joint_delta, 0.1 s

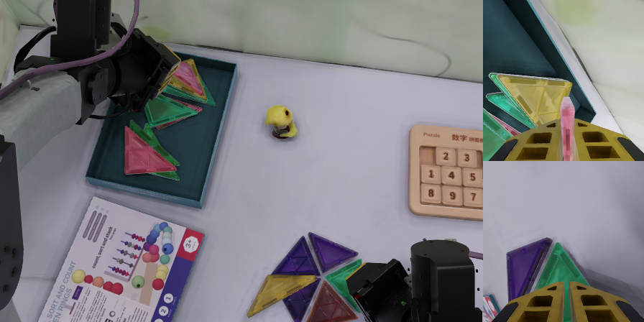R joints 12 55 15 -17 -16 61, 203 -141 25, 44 37 -82, -56 -60 -58, 4. L joints -1 113 69 -9 26 -60, 471 149 58, 53 -46 -72, 56 -45 70, 5. Camera 56 -2 817, 35 4 -94, 11 -99 0

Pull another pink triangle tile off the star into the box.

R500500500500500500501 L506499494503504505511
